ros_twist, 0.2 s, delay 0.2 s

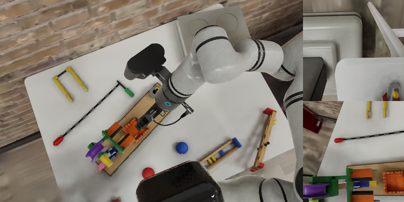R 262 -13 258, -1 42 -91, 37 -84 -39, 24. L 107 246 22, -1 -48 -88, 100 -1 0, 32. Camera 116 27 990, 25 -11 -96, -39 -92 0

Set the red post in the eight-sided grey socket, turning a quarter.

right_twist: {linear: {x: 0.000, y: 0.000, z: 0.000}, angular: {x: 0.00, y: 0.00, z: 0.00}}
right_gripper: {position: 0.025}
left_twist: {linear: {x: -0.001, y: 0.000, z: -0.002}, angular: {x: 0.01, y: -0.02, z: 0.02}}
left_gripper: {position: 0.000}
